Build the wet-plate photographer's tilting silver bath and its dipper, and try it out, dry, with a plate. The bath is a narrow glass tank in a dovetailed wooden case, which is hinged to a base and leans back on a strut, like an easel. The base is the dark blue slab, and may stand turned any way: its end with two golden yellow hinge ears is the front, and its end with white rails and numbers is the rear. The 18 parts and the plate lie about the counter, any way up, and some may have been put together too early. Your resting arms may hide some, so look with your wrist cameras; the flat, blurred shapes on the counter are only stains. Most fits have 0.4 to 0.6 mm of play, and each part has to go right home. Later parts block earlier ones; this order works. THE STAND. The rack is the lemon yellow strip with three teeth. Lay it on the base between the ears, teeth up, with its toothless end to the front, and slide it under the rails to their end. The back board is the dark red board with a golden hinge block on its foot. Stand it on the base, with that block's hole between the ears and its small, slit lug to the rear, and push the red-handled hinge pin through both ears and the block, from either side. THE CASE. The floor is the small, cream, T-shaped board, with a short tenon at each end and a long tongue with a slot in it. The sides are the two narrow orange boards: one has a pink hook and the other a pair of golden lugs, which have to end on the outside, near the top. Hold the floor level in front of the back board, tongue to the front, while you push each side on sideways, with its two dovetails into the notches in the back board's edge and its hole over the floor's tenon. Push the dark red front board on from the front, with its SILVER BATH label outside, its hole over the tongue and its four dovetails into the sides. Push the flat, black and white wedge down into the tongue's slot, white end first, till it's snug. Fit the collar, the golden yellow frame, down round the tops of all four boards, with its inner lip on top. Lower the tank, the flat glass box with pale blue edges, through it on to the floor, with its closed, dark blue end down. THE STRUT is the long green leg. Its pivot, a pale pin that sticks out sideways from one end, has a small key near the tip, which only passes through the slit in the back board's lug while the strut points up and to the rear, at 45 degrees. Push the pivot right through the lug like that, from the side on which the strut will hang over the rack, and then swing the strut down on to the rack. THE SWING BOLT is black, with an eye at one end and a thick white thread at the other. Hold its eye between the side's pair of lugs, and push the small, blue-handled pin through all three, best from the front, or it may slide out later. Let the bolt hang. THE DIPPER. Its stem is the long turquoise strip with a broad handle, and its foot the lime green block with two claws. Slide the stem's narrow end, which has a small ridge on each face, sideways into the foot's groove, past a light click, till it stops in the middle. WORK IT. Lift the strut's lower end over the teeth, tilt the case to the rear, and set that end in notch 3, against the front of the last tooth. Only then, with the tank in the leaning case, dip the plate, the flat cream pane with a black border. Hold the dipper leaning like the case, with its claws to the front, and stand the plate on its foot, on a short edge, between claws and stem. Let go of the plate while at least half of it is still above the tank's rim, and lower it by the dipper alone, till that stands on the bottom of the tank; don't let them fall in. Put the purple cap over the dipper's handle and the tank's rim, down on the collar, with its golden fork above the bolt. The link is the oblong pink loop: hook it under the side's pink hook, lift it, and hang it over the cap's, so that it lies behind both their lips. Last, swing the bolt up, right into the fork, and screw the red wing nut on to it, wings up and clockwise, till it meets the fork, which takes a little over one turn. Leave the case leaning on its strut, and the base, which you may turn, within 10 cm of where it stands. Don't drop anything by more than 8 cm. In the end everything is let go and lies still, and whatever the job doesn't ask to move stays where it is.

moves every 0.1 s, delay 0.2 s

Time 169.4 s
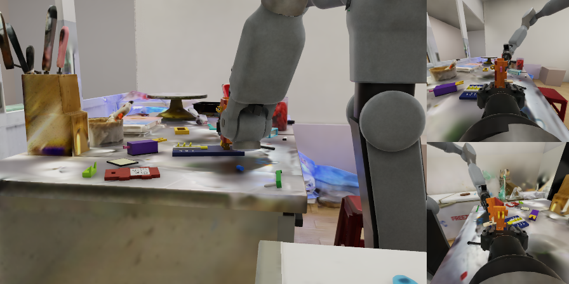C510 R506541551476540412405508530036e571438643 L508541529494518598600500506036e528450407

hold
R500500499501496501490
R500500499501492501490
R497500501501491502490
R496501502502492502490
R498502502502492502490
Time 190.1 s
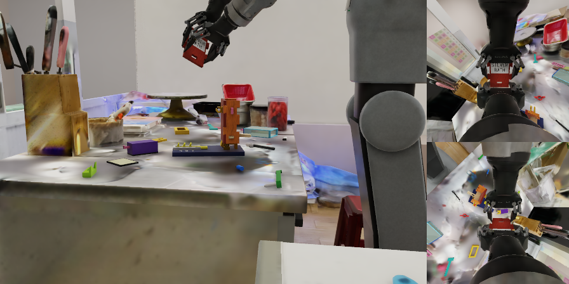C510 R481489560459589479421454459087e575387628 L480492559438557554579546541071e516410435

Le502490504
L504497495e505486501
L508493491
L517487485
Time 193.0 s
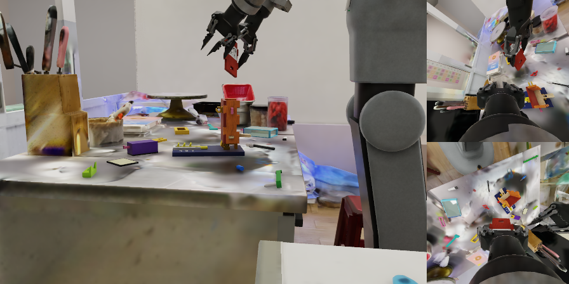C510 R512498570454588488453465419087e596388638 L489489550447562558572569492022e531382436

R529523489507490500490 L501502495494509505500
R526525486507490500490 L500503494494508505500
R523527484507489501490 L502504496493509506500
R525528483507489500490e461501484 L502504496494509505500
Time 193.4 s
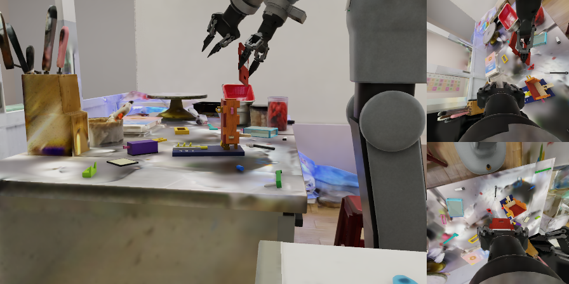C510 R520507566452587491467472410087e589387634 L490490548451564559563573474022e535377439

R521529481507490500490 L502504495494509505500
R518531478507490500490 L501504494494509506500
R517531478508489499490 L502504495494510505500
R514530477508489499490 L503505495494510505500
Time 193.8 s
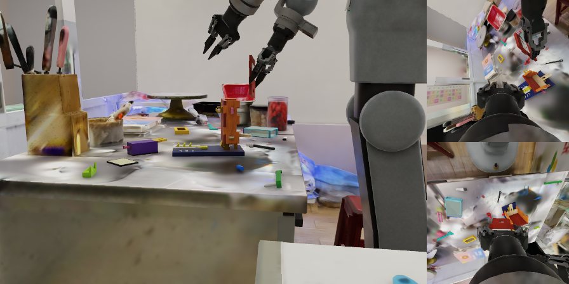C510 R526516559450587493478480404087e574388626 L491491547453565560554575461022e537374440

R508530475507490500490e445528464 L501504495494510506500
R505528476506491501490e453534471 L502504495494509505500
R502529475506491500490 L502505493493511507500
R500530475506491500490 L503506493492513508500e502499498
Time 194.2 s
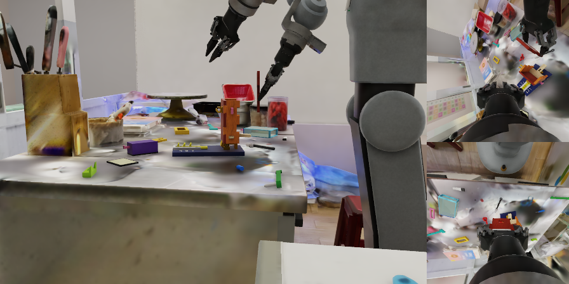C510 R529527550450587496492491401087e553395611 L492494545458567561542574447022e539372442

R498518483504495501490e479529487 L502505494495508504500e499503494
R499513488503496500490e488530502 L501504495496508504500
R497515486502496499490 L503506494494513507500
R495517486502496500490 L502507492493515509500
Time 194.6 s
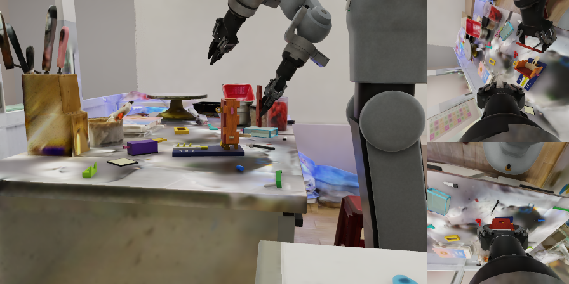C510 R528535543450586498501498400087e541406602 L494496543462569562526572436022e540371443

R495516488502496500490e490527496 L502507492493515509500
R495517494e494532508 L502507492493514509500e499502497
R494519497 L502507493493514509500e498504493
R497512500 L502507493494514508500
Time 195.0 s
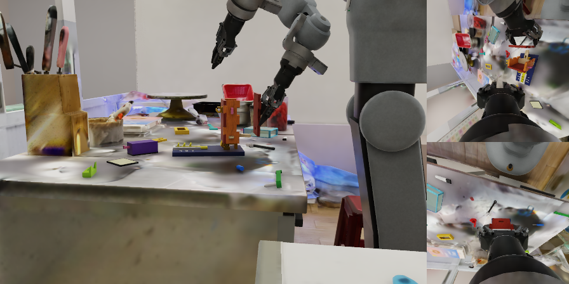C510 R525542539450586497506500400087e538416602 L495499539467571563497565424022e542369445

R500505500e502521514 L503508493494515508500
R501502499e504524519 L502508493494515509500
R503502499 L502508493495515509500e497503497
R501501499 L502507493495515509500e495506492
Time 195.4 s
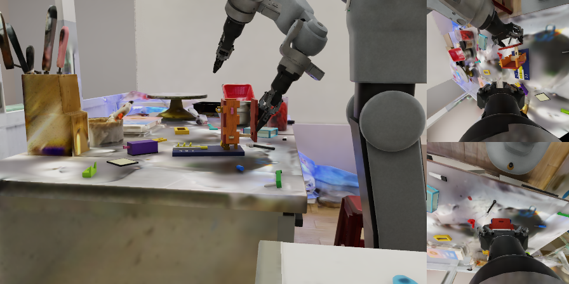C510 R524544539450587498506501400087e538422605 L497502537472572563475558423022e541369445

Re504519513 L501508494495515508500
Re506523517 L502508495495515508500
R502502500 L501509494495515509500
L501508495496516509500e494506495
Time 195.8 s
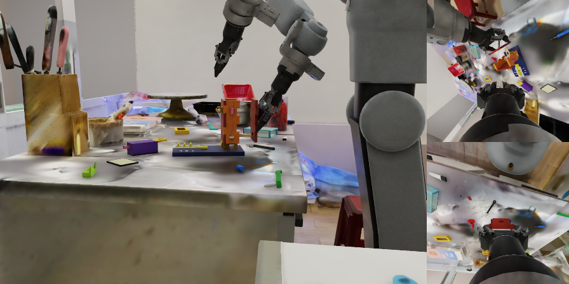C510 R525544539450587498506500400087e539426609 L499505535477574564450547428022e540370445

L501508496496516509500e492509491
Re504514509 L500508497497514509500
Re504514509 L501508498497515509500
L502509497497516509500
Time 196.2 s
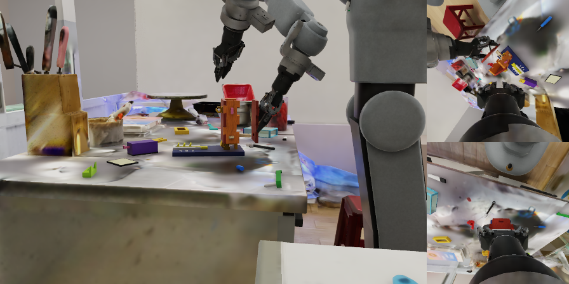C510 R524544539450587497506501400087e540428611 L500508533482575564428535440022e538372445

L500508498497516509500e493508496
L500509499497515509500e492510493
L499507501498515509500
L501507502498516509500
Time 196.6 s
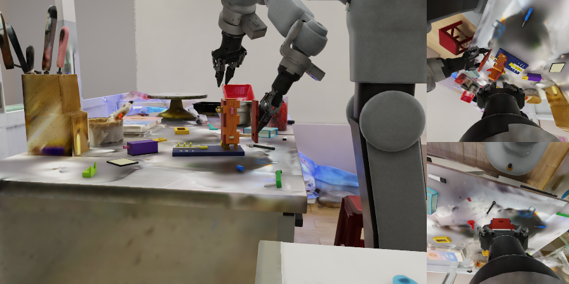C510 R525544539450587497506500400087e541430613 L502512531488576564412522458022e536374447

L500508500498516509500e492508500
L500508501499516509500e491511495
L498507503500516509500
L498508507500513507500
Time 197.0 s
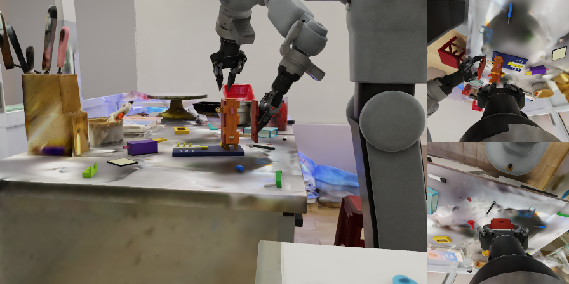C510 R525544539450587497506500400087e541431613 L503516532494577564402508480022e533376449

L498511508499509505500
L498512509500504503500e488515495
L498510510e488517489
L499508509
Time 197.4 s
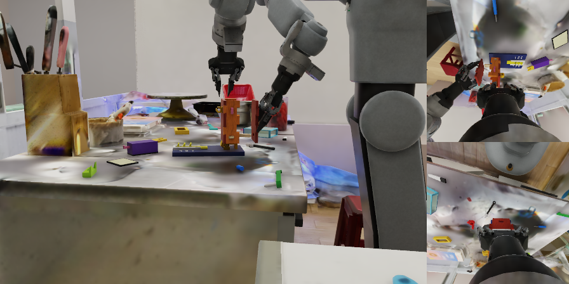C510 R525544539450587497506500400087e541431613 L503520534497577564400500494022e529380451

L499503507
L499503505
L499504505e495509492
L500505505e494511490
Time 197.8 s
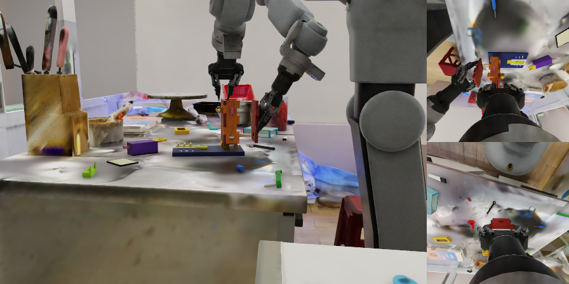C510 R525544539450587497506500400087e541431613 L502522537496577564400500494022e526384449

L498503505
L499503505
L498503504
L499503504
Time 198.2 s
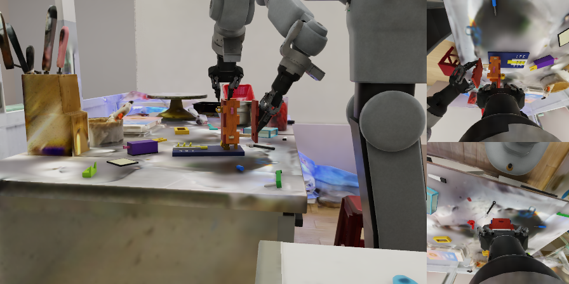C510 R525544539450587497506500400087e541431613 L502524538496577564400500494022e525387447

L499501504500500500477e497506494
L500500503500500500477e498505493
L499499502501500500487
L498499501500500501492
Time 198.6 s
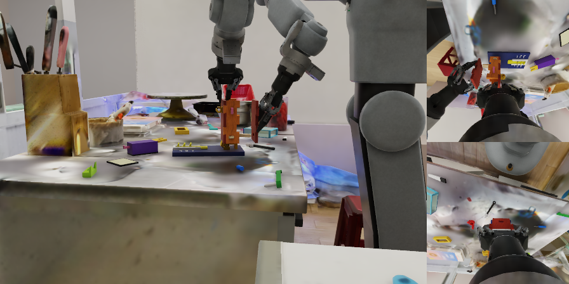C510 R525544539450587497506500400087e541431613 L503525539497577564400501494008e524388447

L498499501500500501492
L498499501500500500492
hold
hold
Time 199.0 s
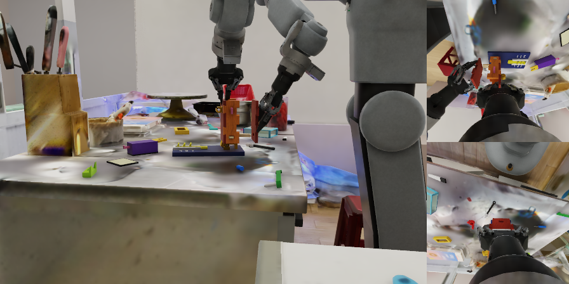C510 R525544539450587497506500400087e541431613 L503525539497577564400501494008e524389446

hold
hold
R498500500
R496500499499499500490
R495501499
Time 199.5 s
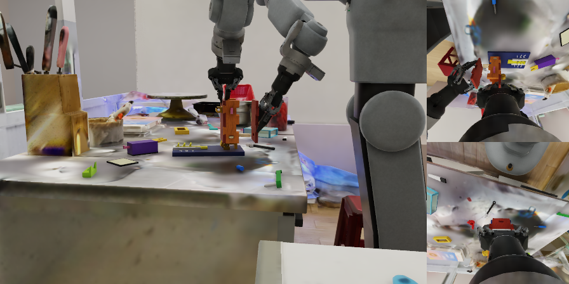C510 R524544539450587497506500400087e541431613 L502525539497577564400501494008e524389446

R496500500
R497499500
R497499500
R497499500
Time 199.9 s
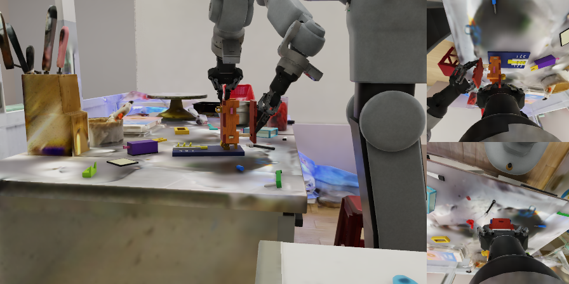C510 R523544539450587496507500400087e542431614 L502525539497577564400501494008e524389446

R497498500
R497498499
R497498499
R497498500
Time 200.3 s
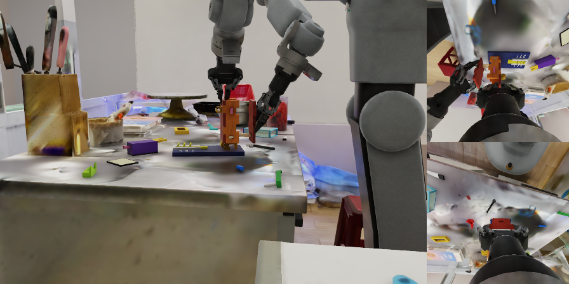C510 R522544539450587496507500400087e542431614 L502525539497577564400501494008e524389446

R498498500
R496498500
R495499499
R493499499
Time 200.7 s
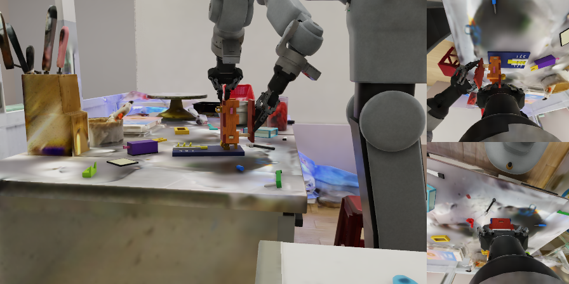C510 R522544539451587496507500400087e542430614 L502525539497577564400501494008e524389446

R495499500
R495499500
R494499500
R493499499
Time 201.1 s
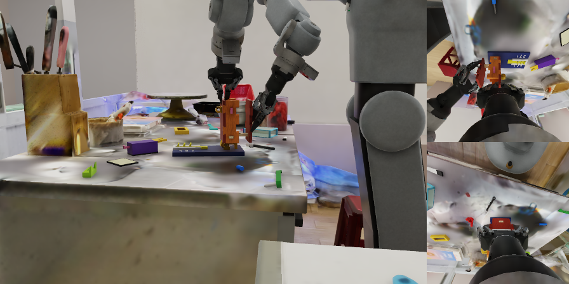C510 R520544539450587496507500400087e542430614 L502525539497577564400501494008e524389446

R495499499
R495499499
R495499499
R494499499
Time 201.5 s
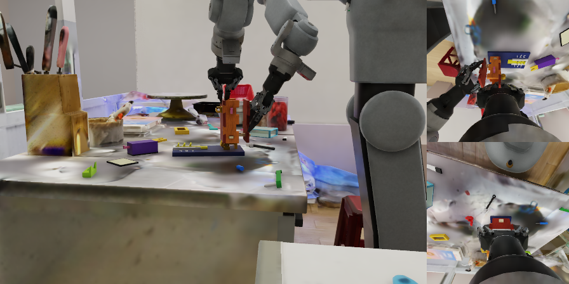C510 R518544538450587496507500400087e542430615 L502525539497577564400501494008e524389446

R495499500
R495499500
R494499500
R493499499
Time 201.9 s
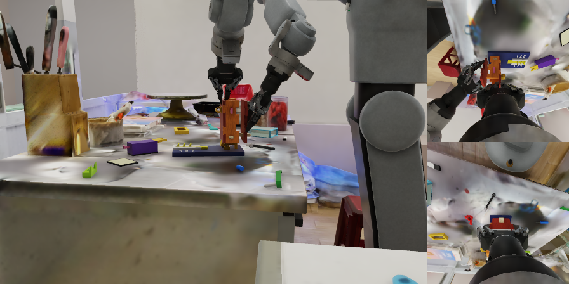C510 R516544538450587496507500400087e542430615 L502525539497577564400501494008e524389446

R495498499
R496498499
R496499499
R497499500
